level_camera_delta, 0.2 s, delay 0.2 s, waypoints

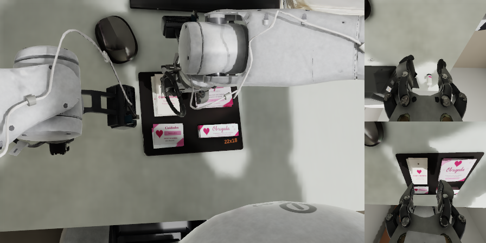R 173 813 207, 0 100 -1, 100 0 9, 60. L -56 741 113, 0 100 0, 8 0 -100, 54. Camera 873, 21 96 17, 98 -21 0

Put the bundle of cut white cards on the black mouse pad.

R614468508501500500499 L500500500500500500501
